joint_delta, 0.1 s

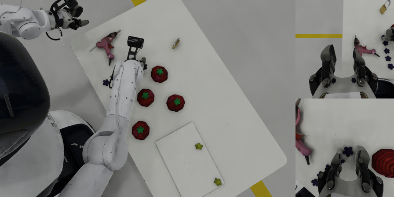R joints -29 -110 28 -29 -58 3 42, 472 184 18, 35 38 -86, 73 -68 0, 39. L joints 127 -30 -104 -117 29 15 -6, 356 434 152, 82 2 -58, 2 -100 0, 55. Camera 306 -177 1107, 10 17 -98, 86 -52 0

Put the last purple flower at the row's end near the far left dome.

R495524500436500516537504 L500500500500500500500501
